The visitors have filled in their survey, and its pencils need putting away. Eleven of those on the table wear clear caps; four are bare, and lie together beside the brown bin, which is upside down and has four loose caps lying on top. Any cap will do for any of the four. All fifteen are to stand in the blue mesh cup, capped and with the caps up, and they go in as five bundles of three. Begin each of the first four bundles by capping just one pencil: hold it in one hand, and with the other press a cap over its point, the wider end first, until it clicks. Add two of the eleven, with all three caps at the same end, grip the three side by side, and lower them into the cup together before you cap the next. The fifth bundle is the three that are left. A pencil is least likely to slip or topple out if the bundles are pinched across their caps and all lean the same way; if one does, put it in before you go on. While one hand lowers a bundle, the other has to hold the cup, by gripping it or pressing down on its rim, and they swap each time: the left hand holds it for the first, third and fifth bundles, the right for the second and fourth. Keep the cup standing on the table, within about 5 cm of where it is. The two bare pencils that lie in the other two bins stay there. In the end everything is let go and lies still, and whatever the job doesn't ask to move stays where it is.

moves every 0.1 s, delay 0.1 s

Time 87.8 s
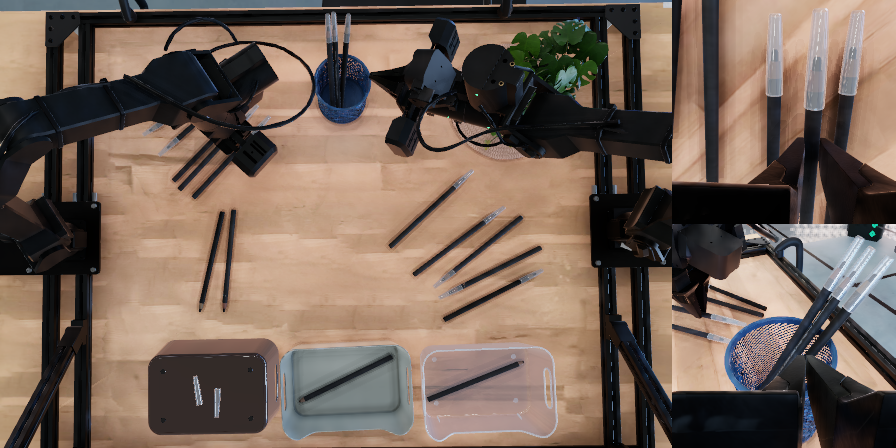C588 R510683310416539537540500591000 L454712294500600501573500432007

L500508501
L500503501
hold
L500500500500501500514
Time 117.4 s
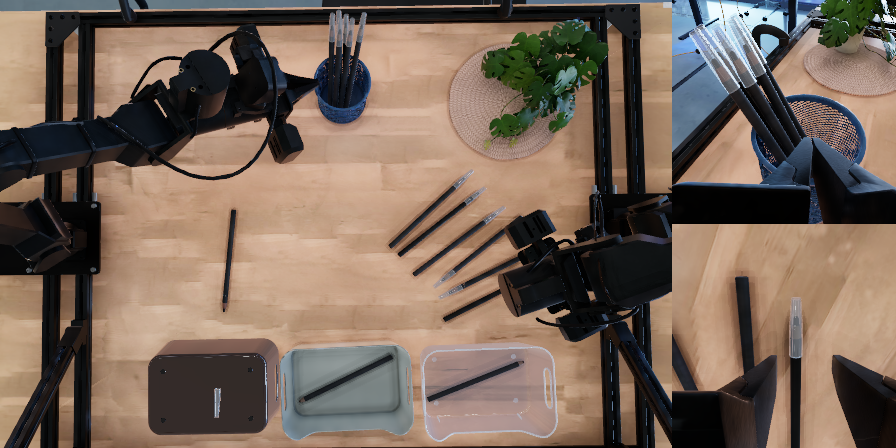C588 R577706234505599487543486411025 L491683307585540534537500407000

R498522498500499500490
R499526498500499500494
R500518498
R500509499
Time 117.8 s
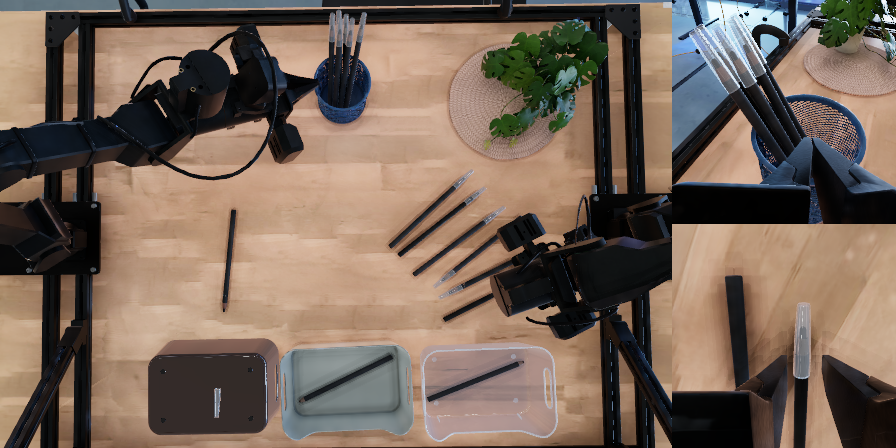C588 R576714234504599487545487412017 L491683307585540534537500407000

R500503500500500499482
R500501500500500500482
R499500500500500500490
R500500500500500500490
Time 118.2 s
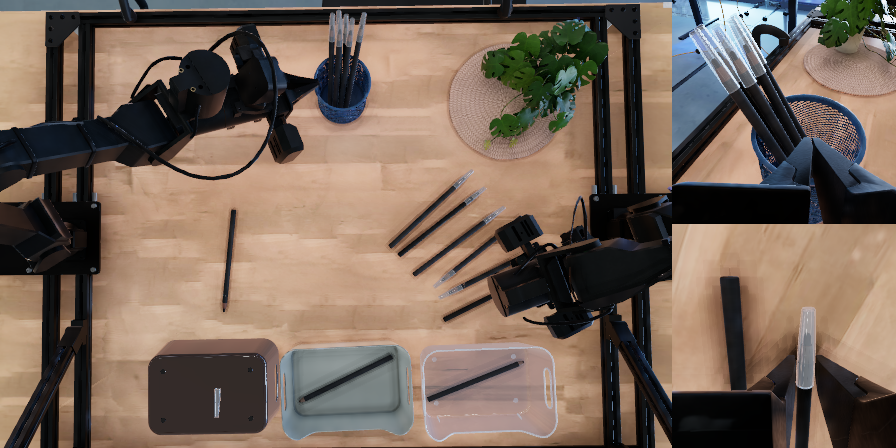C588 R576714234505599487544487411010 L491683307585540534537500407000

R500500500500500500490
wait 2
R498488503
R496477506
R484478528503495502490
R473485548506491504490
R466490558508489505490
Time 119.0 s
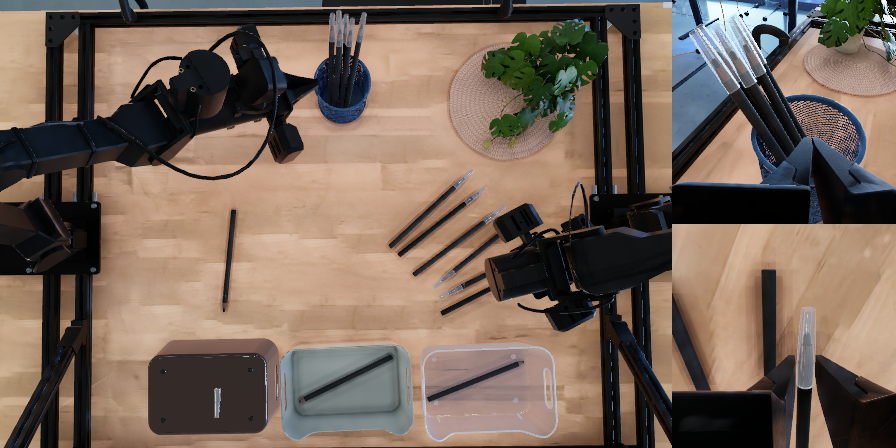C588 R569707247503600492552492415010 L491683307585540534537500407000

R466493558508489504490
R474495546506492503490
R480496534504494502490
R490498515502497501490
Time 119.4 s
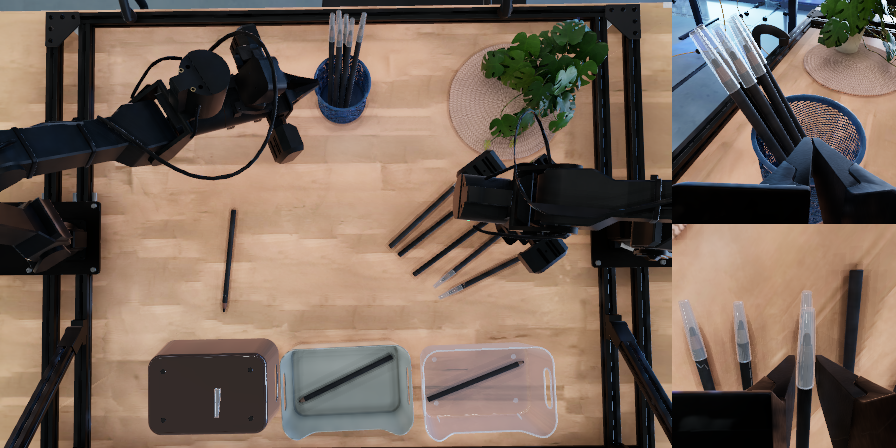C588 R559705262500600499560500420010 L491683307585540534537500407000

R497500505
hold
hold
hold
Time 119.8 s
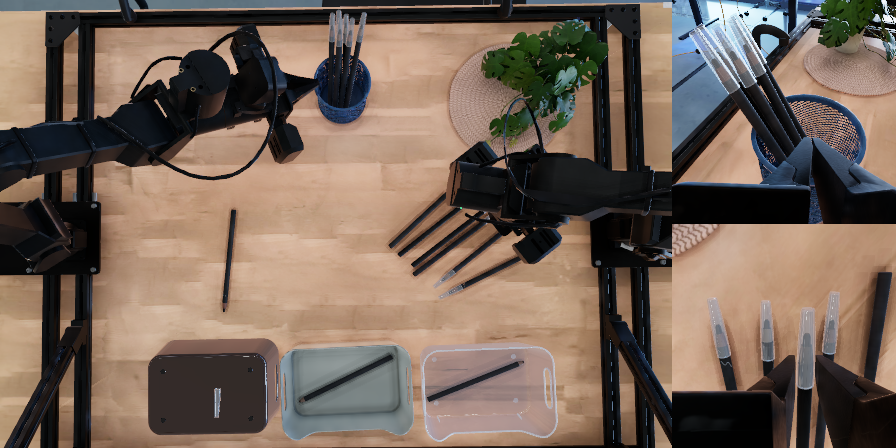C588 R558705263499600500561500421010 L491683307585540534537500407000

hold
R500507500
R500513500
R500522500
R500526501
R500519501
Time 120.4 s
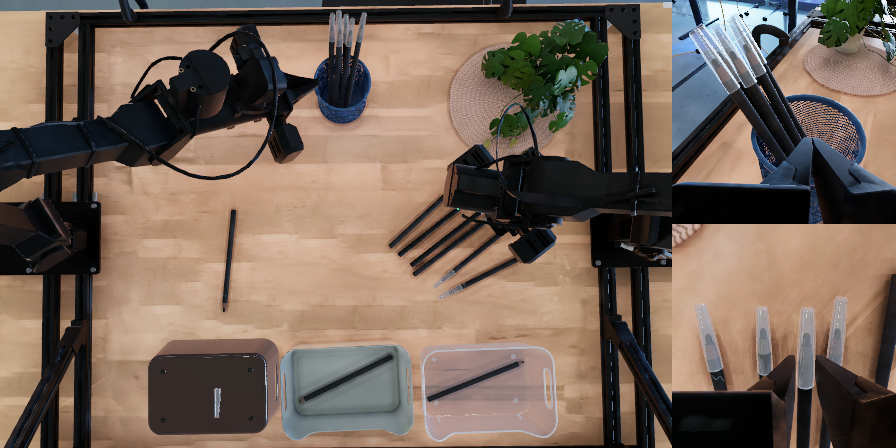C588 R558712263499600500561500421010 L491683307585540534537500407000

R500509500
R499503500
hold
R501500500500500500514
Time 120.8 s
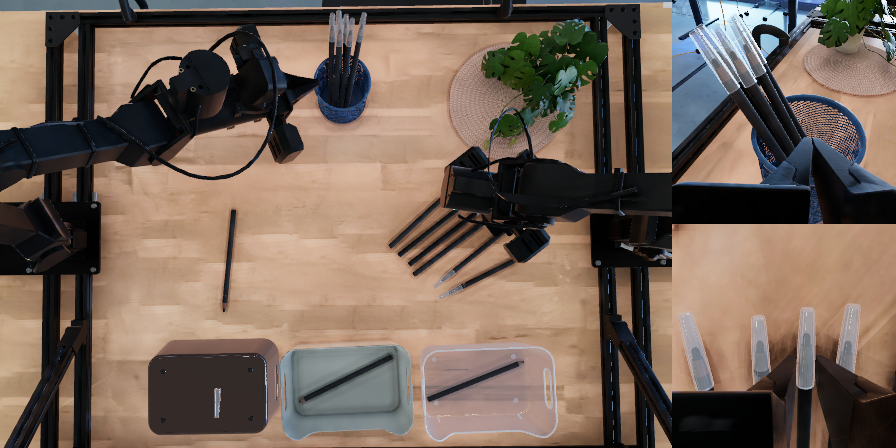C588 R558714263499600500561501420010 L491683307585540534537500407000

R500500500500500500505
hold
hold
hold
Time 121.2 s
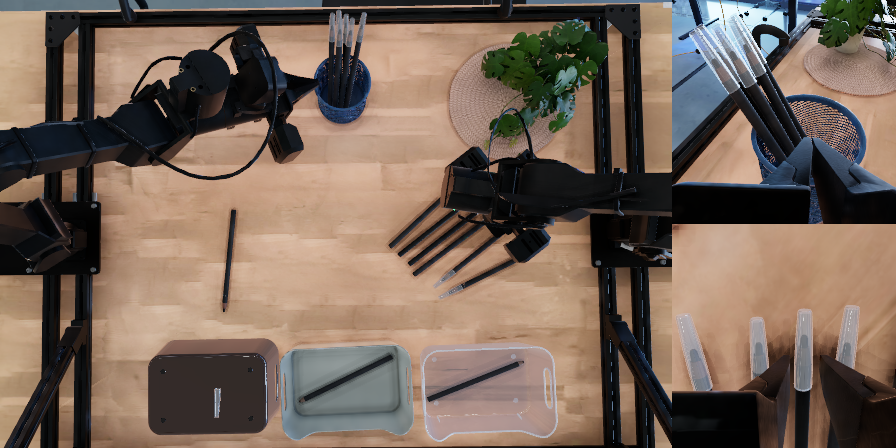C588 R559715263499600500561500420015 L491683307585540534537500407000

hold
hold
R501490500
R501480500
R502475501500500500540
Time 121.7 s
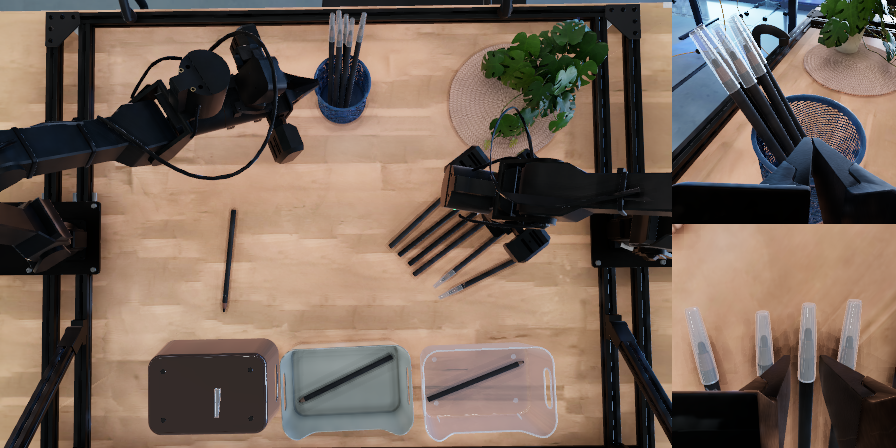C588 R558711263499600500561501420015 L491683307585540534537500407000

R503476502500500500540
R501485501500500500537
R500495501500500500517
R500500500500500500506
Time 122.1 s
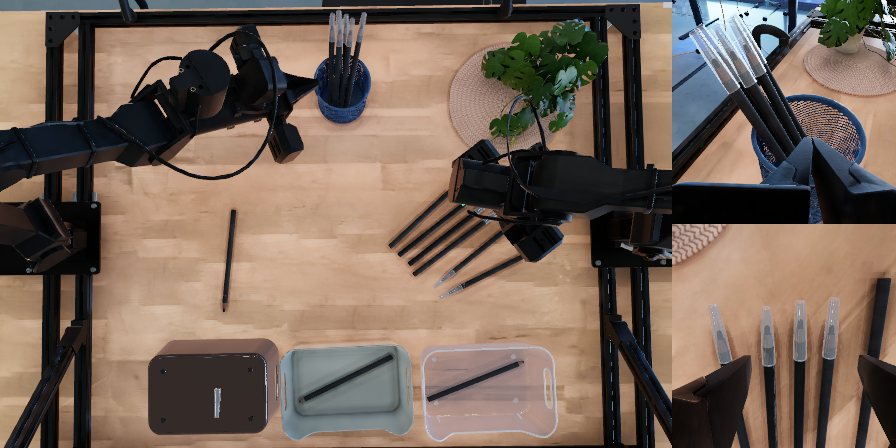C588 R559705264499600500560500420062 L491683307585540534537500407000

hold
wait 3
R500507500 L500504503
R499514499 L499508505
R498522499 L500511507
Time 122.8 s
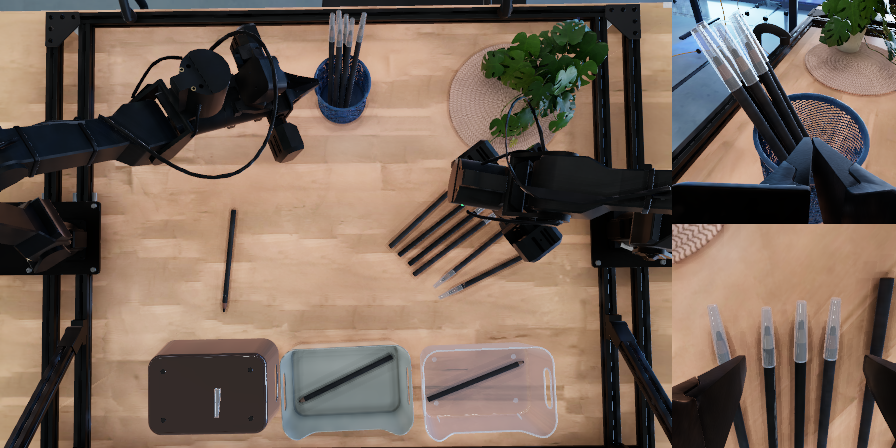C588 R559708264499600500561500420063 L491685308585540534537500407000

R498526499 L500513505
R499519500 L500513502
R500509500 L500511501
R500502500 L500507500
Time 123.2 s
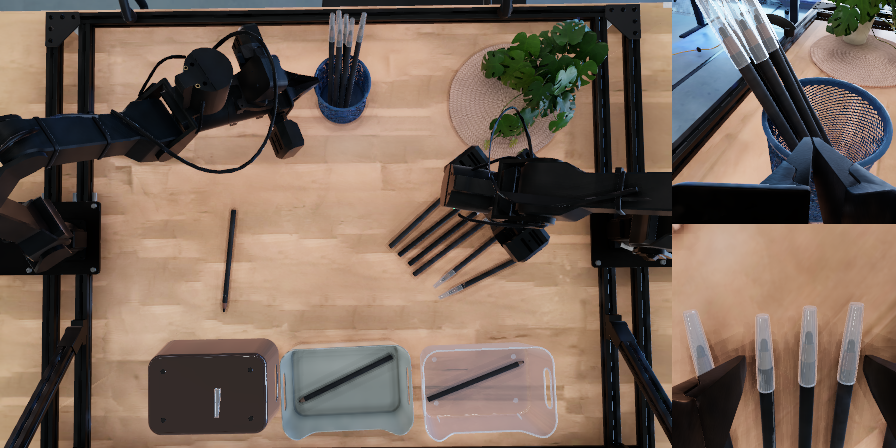C588 R558715264499600500561501421063 L491689310585540534537500407000

L500504500
R500500500500499500460 L499504499
R500500500500499500460 L499504499
R500500500500500500460 L499504499
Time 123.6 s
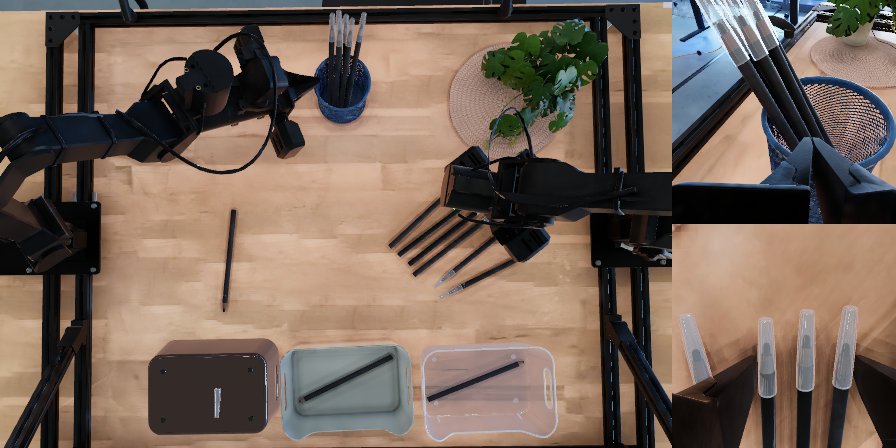C588 R558715264499600500561501421030 L491689310586539534537500407000

R500500500500500500469 L499503500
R500500500500500500472 L499503499
R500500500500500500472 L500503499
R500500500500500500472 L500503499
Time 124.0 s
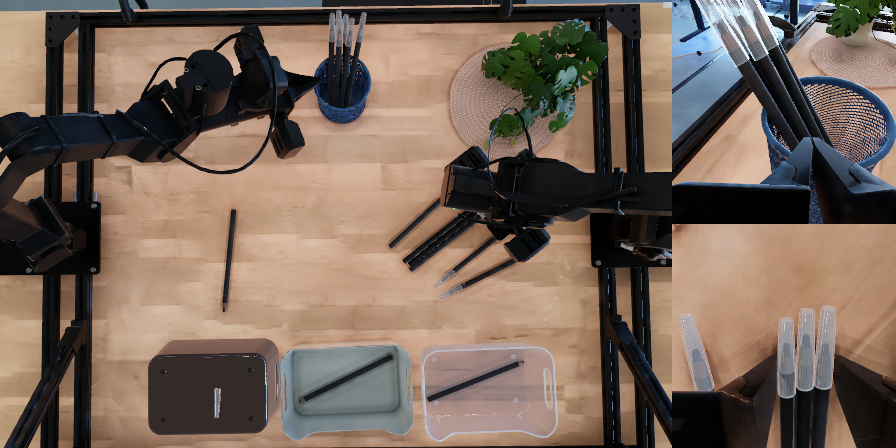C588 R558715264499600500561501421028 L491689310586539534537500407000

L499502499
L499502499
L499503499
L499503499
L499503499
L499503500
L499503500
L499502500
R499486501 L500502499
R498472502 L499502499
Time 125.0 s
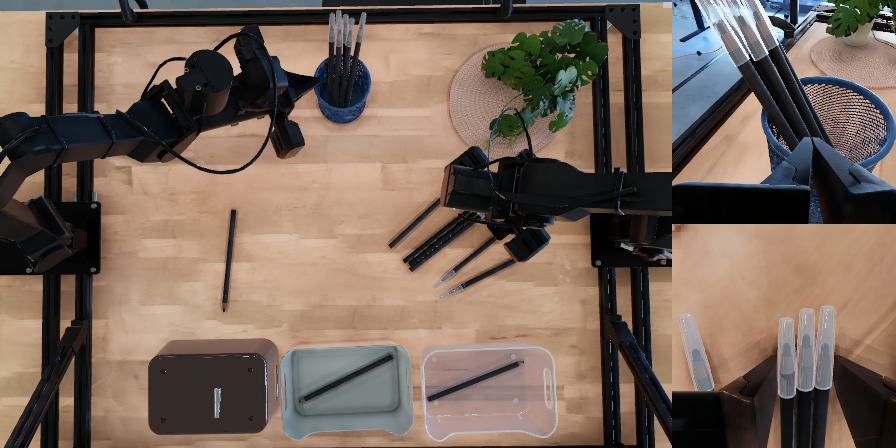C588 R558713264498600500561501421028 L491689310586539534537500407000

R486453513511488505490 L499502499
R475442523521475511490 L499503499
R467438530527468514490 L499503499
R466440532528467514490 L499503499
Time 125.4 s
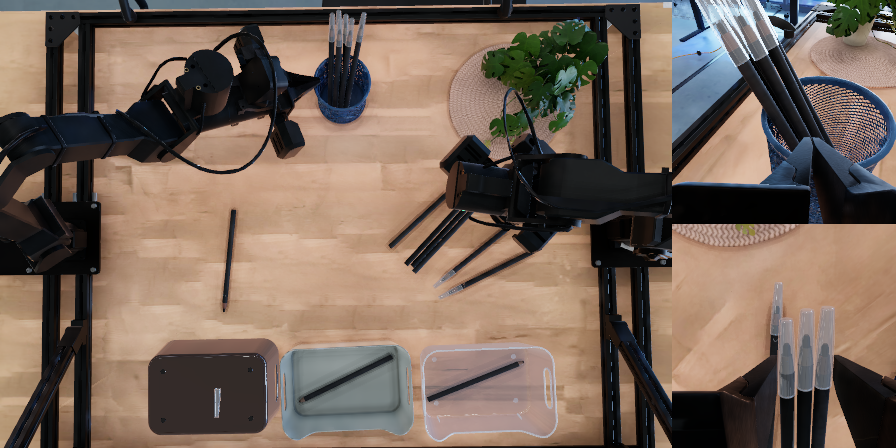C588 R548690273481595524581529449028 L491689310586539534537500407000

R463442534529467513490 L499503499
R461443536531468512490 L499503500
R460447538537476503490 L499503500
R460448539543484497490 L499502500
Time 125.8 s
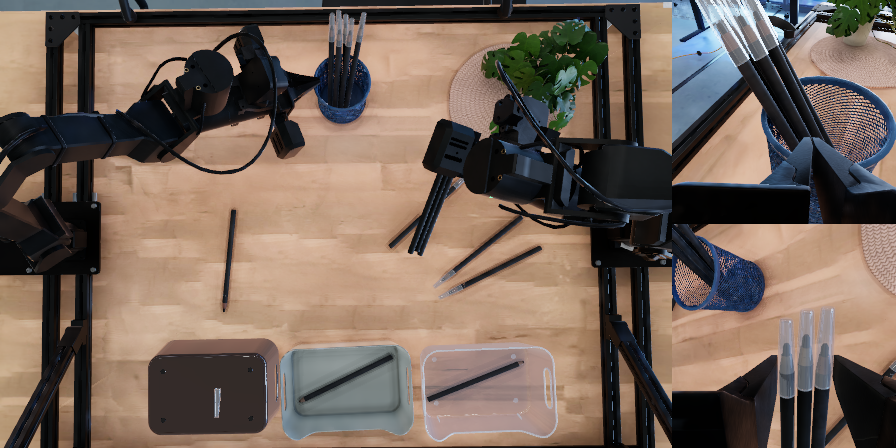C588 R534670286458578546587549497028 L491689310586539534537500407000

R459450540545489495490 L500502499
R459451542545489494490 L500503499
R459456541544489494490 L499502499
R459459541544489494490 L499502499
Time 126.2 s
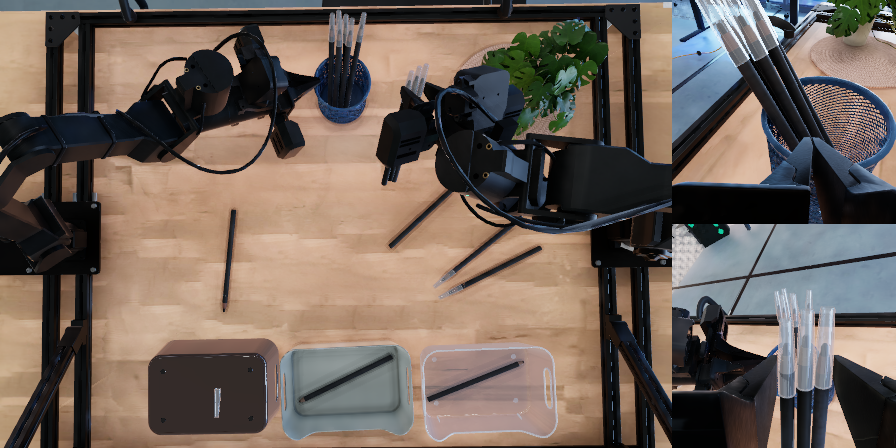C588 R515649303450536579586528542028 L491689310586539534537500407000

R464474540530493495490 L499503499
R469485539515498497490 L499503499
R476494530505500500490 L499503499
R482499522503500499490 L499503500
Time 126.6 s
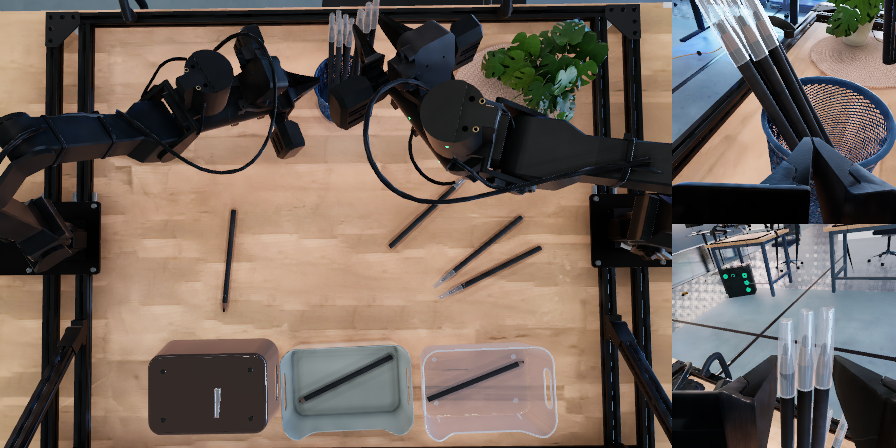C588 R503644317448521583585515550028 L491689310586539534537500407000

R491499511 L499503500
R497500504 L499502500
R500506499 L499502500
R499514497 L499502499
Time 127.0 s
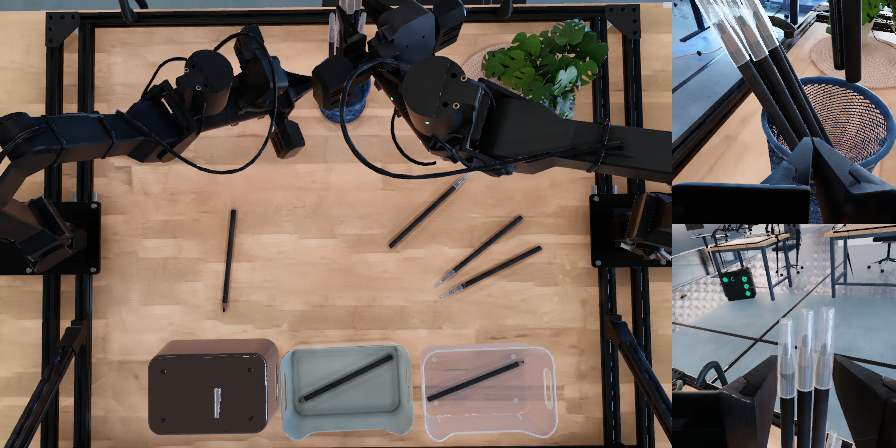C588 R502646319448520583585514550028 L491689310586539534537500407000

R499527496 L499503499
R498535496 L500502500
R499539496 L499503500
R499539496 L499502499
